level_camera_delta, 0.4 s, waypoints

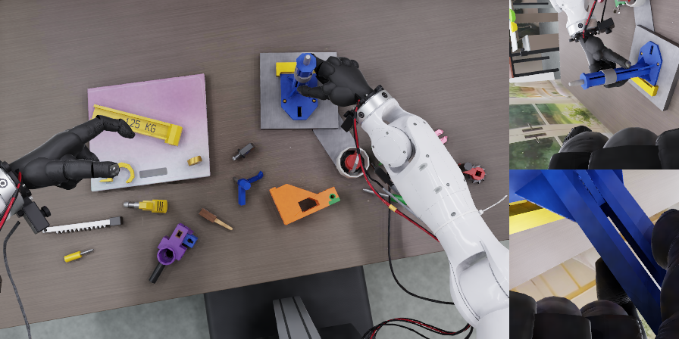R 93 1077 273, -97 26 -3, 1 -8 -100, 28, tips 9 -122 196, 13 -164 191, -3 -123 118, 10 -123 107, 24 -120 99. L -203 780 71, 99 6 -12, 4 74 68, 74, tips -50 97 200, -41 186 201, -27 122 116, -12 121 111, 6 120 104. Camera 1167, 0 100 8, 100 0 0

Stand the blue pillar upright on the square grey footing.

R500501499499500500505t499501501i499498501 L500500500500500500501i500500500
